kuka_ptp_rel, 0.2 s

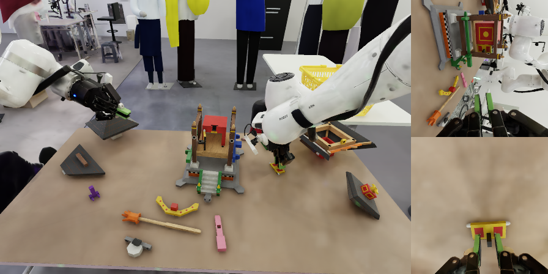R joints 27 12 -8 -125 -15 136 -74, 532 -251 28, 7 -21 -97, 95 31 0, 24. L joints -19 12 34 -111 -62 77 35, 508 276 229, -22 -90 -37, 6 -39 92, 12. Camera -101 18 577, 82 1 -57, 3 -100 2

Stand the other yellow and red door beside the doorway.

R: PTP_REL {A1 -0.05, A2 0.36, A3 -0.05, A4 -0.04, A5 -0.03, A6 0.41, A7 -0.01}
R: GRIP(23.9)
L: GRIP(12.4)
